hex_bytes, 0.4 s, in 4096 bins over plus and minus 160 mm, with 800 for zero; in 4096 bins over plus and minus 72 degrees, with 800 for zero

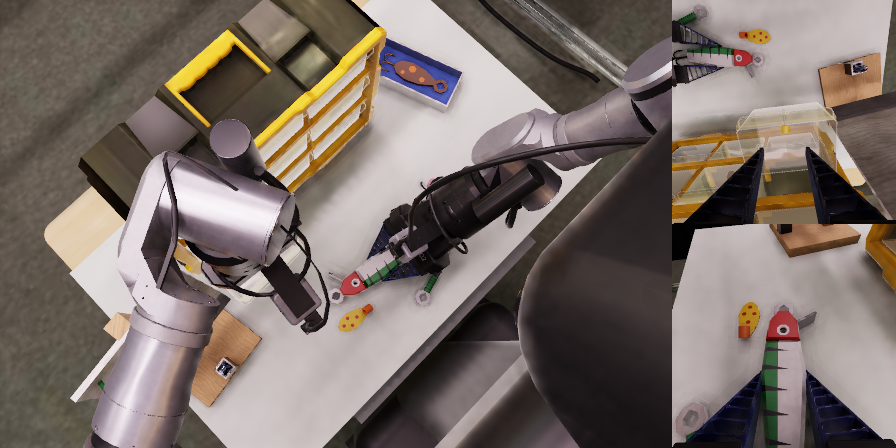R 72 999 124, -66 60 -45, -57 0 82, 42. L -99 779 109, 4 100 -6, -78 0 -63, 44. Camera 1016, 0 98 19, 100 0 0

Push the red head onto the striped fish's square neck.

7FE7FC7FE80080080077D79880D8418057FC7FDD1E
